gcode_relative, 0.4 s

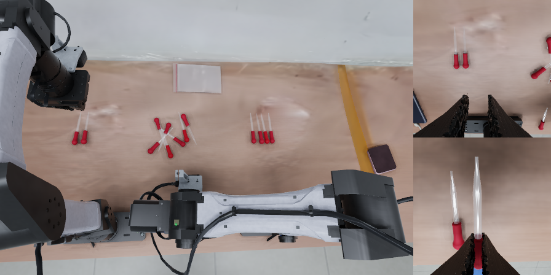R 14 15 47, 2 -2 -100, -2 -100 2, 9. L 257 259 176, 0 -1 -100, -1 -100 1, 22. Camera -5 29 717, 32 -9 -94, -4 -100 9

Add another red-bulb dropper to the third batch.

T1 G91 G1 X1.2 Y-0.3 Z-0.5 A0.0 B-0.2 C-0.2 S1.2
T2 G91 G1 X0.0 Y0.0 Z0.0 A0.0 B0.0 C0.0 S23.3
